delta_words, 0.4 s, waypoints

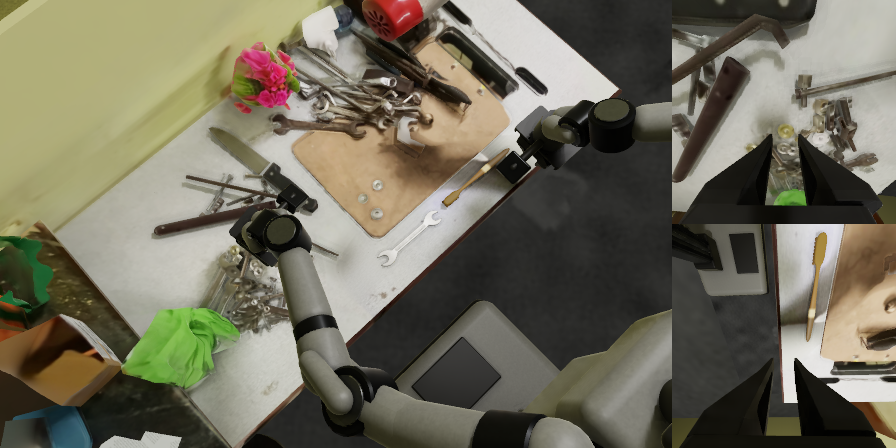R 363 1116 454, 0 100 0, -66 0 75, 24. L -135 1208 303, 0 100 0, 79 0 -61, 32. Camera 1238, 0 96 28, 100 0 0

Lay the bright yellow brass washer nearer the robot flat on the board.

R right 0 open 1 L down 18 tipaway 0 close 1
